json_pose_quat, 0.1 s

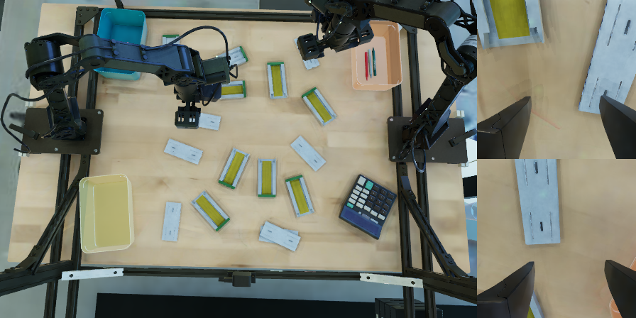R 224 -223 77, 0 -1 -100, 32 -95 1, 52. L 87 149 39, 1 1 -100, -100 1 -1, 52. Camera -246 18 1004, 18 0 -98, 2 -100 1
{"right": {"position": [0.224, -0.223, 0.077], "rotation": [0.004, 0.987, 0.162, 0.002], "gripper": 0.052}, "left": {"position": [0.087, 0.149, 0.039], "rotation": [0.006, -0.702, 0.712, 0.001], "gripper": 0.052}}

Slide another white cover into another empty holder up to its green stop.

{"right": {"position": [0.224, -0.192, 0.040], "rotation": [0.003, 0.982, 0.190, 0.003]}, "left": {"position": [0.055, 0.160, 0.036], "rotation": [0.006, -0.650, 0.760, 0.001]}}
